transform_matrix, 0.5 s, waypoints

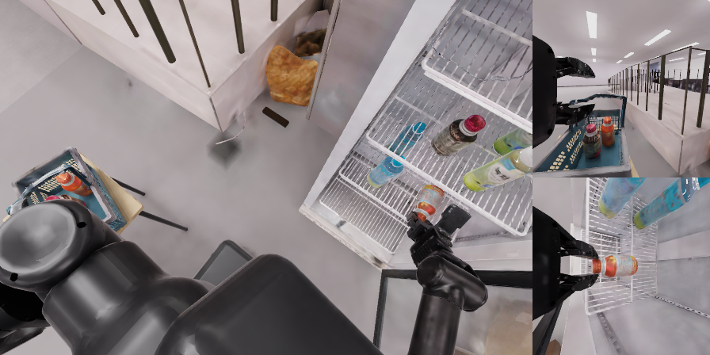R 568 -240 37, 62 3 -79, 4 -100 0, 36. L -133 577 283, 34 93 -16, -5 -15 -99, 59. Camera 123 51 937, 24 20 -95, 64 -77 0
right matrix: 0.787 0.042 0.616 0.568 0.033 -0.999 0.025 -0.240 0.616 0.001 -0.788 0.037; gripper: 0.036
left matrix: 0.939 -0.047 0.341 -0.133 -0.344 -0.154 0.926 0.577 0.009 -0.987 -0.161 0.283; gripper: 0.059

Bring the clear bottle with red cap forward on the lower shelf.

right matrix: 0.749 0.053 0.660 0.554 0.049 -0.998 0.025 -0.241 0.660 0.013 -0.751 0.054; gripper: 0.000
left matrix: 0.939 -0.047 0.342 -0.133 -0.345 -0.153 0.926 0.578 0.009 -0.987 -0.160 0.283; gripper: 0.060
